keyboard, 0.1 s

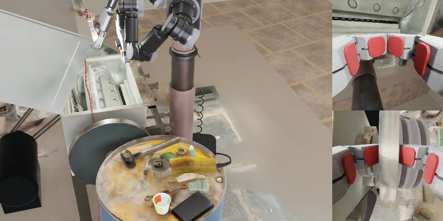R -465 1297 2344, -44 89 -12, -25 0 97, 15. L -233 1214 2052, -2 94 34, -28 -34 90, 0. Base. Head 24 60. Camera 1378, 0 61 79, 100 0 0

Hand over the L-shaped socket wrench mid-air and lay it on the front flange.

R> d1 w1 x1
